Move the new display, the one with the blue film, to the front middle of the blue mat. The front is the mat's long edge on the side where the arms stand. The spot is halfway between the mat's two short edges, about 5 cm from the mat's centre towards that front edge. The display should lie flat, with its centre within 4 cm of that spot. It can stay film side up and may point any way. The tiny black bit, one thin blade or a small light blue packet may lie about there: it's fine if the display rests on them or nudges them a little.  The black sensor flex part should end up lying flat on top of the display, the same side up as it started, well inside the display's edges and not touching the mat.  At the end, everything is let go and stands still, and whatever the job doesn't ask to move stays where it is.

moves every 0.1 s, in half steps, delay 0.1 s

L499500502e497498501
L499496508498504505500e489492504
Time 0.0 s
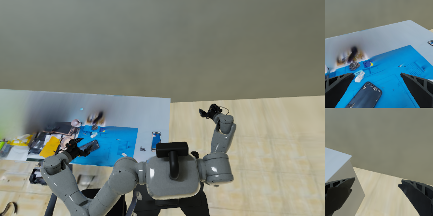C560 R577776405472557577595503532079e571771289 L380777343534560573589503455079e413738241

L499494517495510511500e478484510
L501490527494514517500e469476515
L503488537493518521500e462468520
L509486543490524526500e455458528
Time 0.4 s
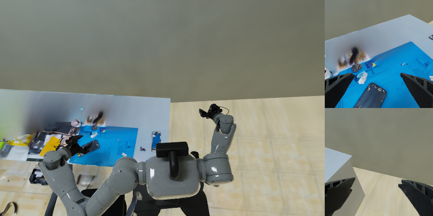C560 R577776405472557577595503532079e571771289 L380775348533566567584511448079e408733244

L512484551491528531500e451450535
L518486558490532533500e448444542
L526488564488534536500e448440553
L537490569489538539500e450434563
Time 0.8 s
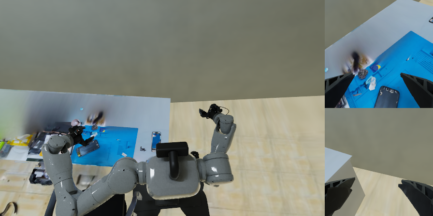C560 R577776405472557577595503532079e571771289 L382772360528578555567525430079e398722254

L551494571491544540500e454430574
L562500572489548539500e460428583
L574508570489552539500e468428595
L587514570491554540500e480430603
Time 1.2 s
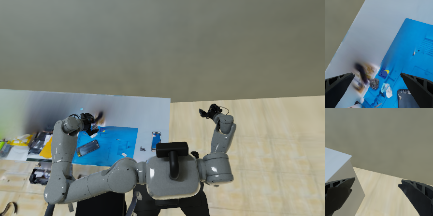C560 R577776405472557577595503532079e571771289 L396771378519590540525535410079e390707273

L600524560490556537500e490434610
L615532552491560535500e503438615
L623540542492564533500e517442619
L627546529491564531500e529448621
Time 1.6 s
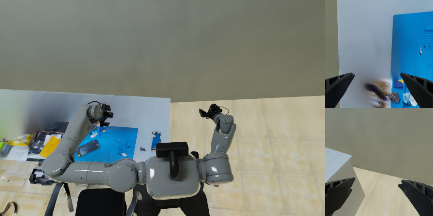C560 R577776405472557577595503532079e571771289 L415776388511595530482532407079e391696293

L634554514490564526500e541458619
L638564496491566525500e551466615
L636568480490564522500e562474611
L635570462487564518500e571482605
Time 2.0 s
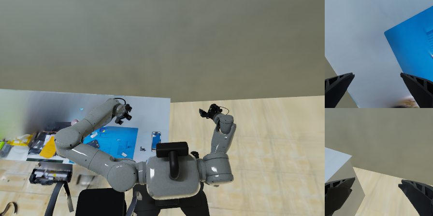C560 R577776405472557577595503532079e571771289 L443787389505598521437520425079e400688317

L628570450488562517500e577490596
L619568440489560515500e580496586
L608566430488556512500e580500576
L595562424487552509500e581504565
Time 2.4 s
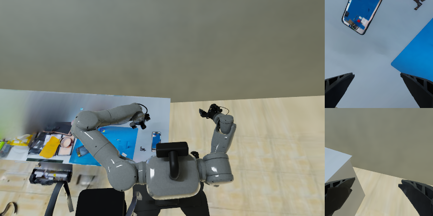C560 R577776405472557577595503532079e571771289 L468801379502599513410508458079e416686334

L584556421488548508500e577508554
L569548424489542506500e571510543
L559542428489538504500e563510535
L546534437490532502500e556508527
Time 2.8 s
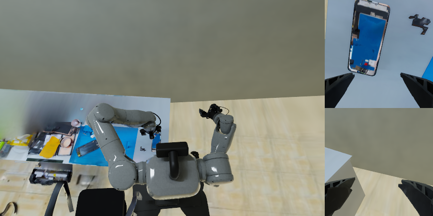C560 R577776405472557577595503532079e571771289 L484810364501600505401502488079e430687344

L533526447492524503500e544508520
L522518462495518502500e532506512
L513512475497510501500e518504508
L502506490e507502503
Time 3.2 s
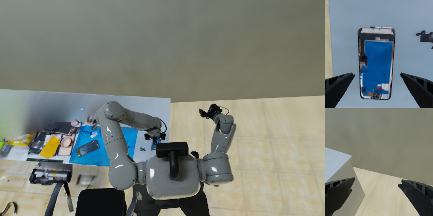C560 R577776405472557577595503532079e571771289 L489814356500600501400500501079e437688348

L500502496
hold
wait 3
L500508500
L502516501
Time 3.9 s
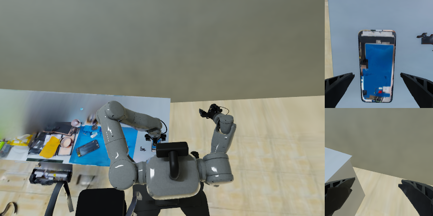C560 R577776405472557577595503532079e571771289 L489815356500600501400500501079e439688348

L501520503e531498509
L501520503e537492510
L495516506
L496514505
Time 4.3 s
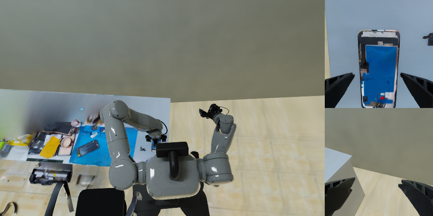C560 R577776405472557577595503532079e571771289 L490819356500600501400500501079e443689349

L499512502
L500510500e531490505
L499508502e537482506
L493504506
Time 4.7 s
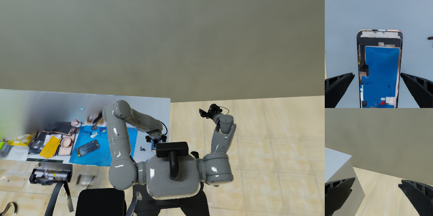C560 R577776405472557577595503532079e571771289 L490821355501600500400501501079e446689350

L495502506499500502491
L498500505500500500491
L498500504502500501482
L499500502500500500482
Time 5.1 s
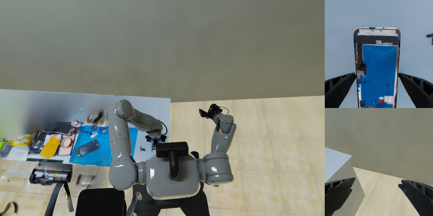C560 R577776405472557577595503532079e571771289 L490821356500600500400500501071e448687350

L499500502500500500482
L497500501500500500491
L497500501500500500491
L500492500500500500491
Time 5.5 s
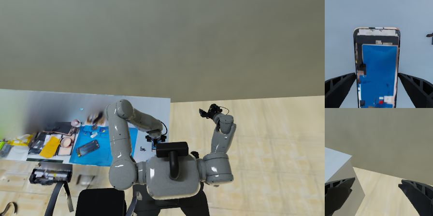C560 R577776405472557577595503532079e571771289 L490821356500600500400500502070e448687350

L500484500
L499474502e513466495
L501468503e514460493
L498464505
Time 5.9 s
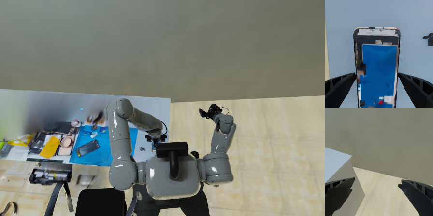C560 R577776405472557577595503532079e571771289 L490817356500600500400500501070e449683349

L497466503
L499478502
L502492501
hold
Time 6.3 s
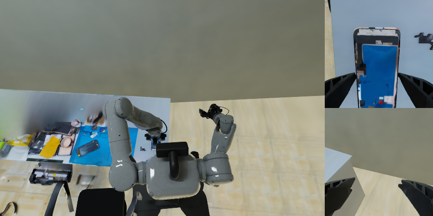C560 R577776405472557577595503532079e571771289 L489813356500600500400500502070e449678348

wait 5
L487498505500494500490e495496498
L451498517498478504490e479490493
L401496530499456506490e456482485
L355494540501434507490e435476473
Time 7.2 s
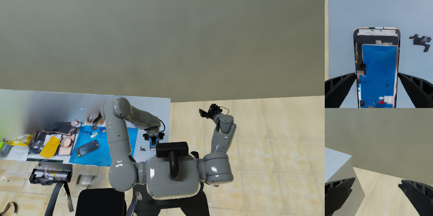C560 R577776405472557577595503532079e571771289 L480812358499600499401499485070e443677346

L322490536503416508490e421472462
L300488524503404508490e412472452
L291486502505396504490e406474440
L290488480507390503490e405478429
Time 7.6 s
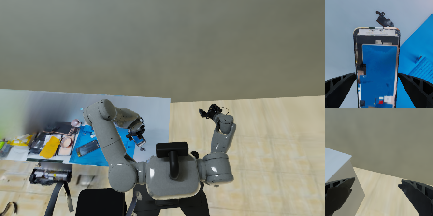C560 R577776405472557577595503532079e571771289 L443810362497600498433497426070e427672337

L300496452505390502490e407486423
L323504431504394500490e415496420
L351510417504402500490e426504421
L380516411503414499490e438508428
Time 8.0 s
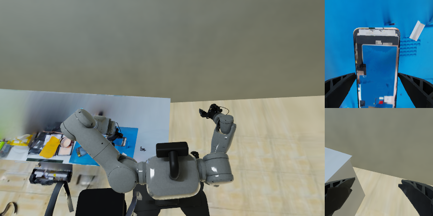C560 R577776405472557577595503532079e571771289 L408810350499600500504500400070e410671322

L411520414501428498490e453512439
L437518430500446500490e466512454
L462510457499470502490e480508471
L483504484499488502490e492502488
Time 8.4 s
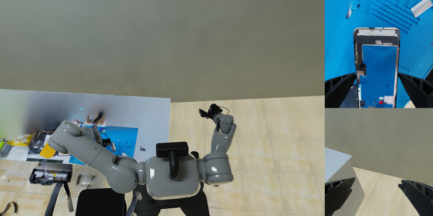C560 R577776405472557577595503532079e571771289 L396814336500600499543499410070e402672312

L495500498
L496500500
L496500500
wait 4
L498506499
L498512499
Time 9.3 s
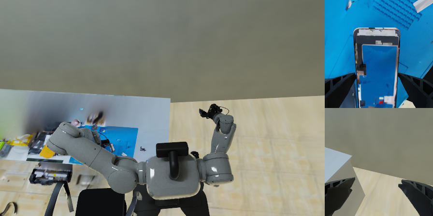C560 R577776405472557577595503532079e571771289 L395814336499600500544500410070e401673311

L500514500
L502514501
L502508501
L502506501
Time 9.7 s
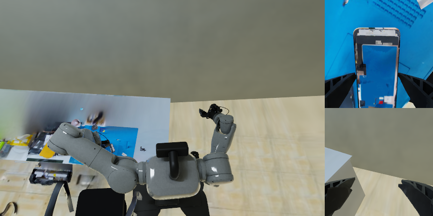C560 R577776405472557577595503532079e571771289 L395817335500600499544500410070e400675312

L501508503
L501510503
L501510503
L501510503
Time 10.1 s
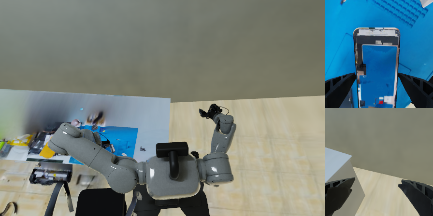C560 R577776405472557577595503532079e571771289 L395818335500600499544500410070e400677312

L500506500
hold
hold
hold
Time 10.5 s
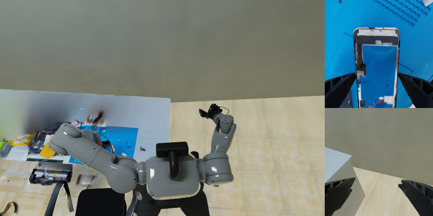C560 R577776405472557577595503532079e571771289 L395819335499600499544500410070e400677312

L502500501500502500514
L502500501500502500510
L502500501501500498507
hold
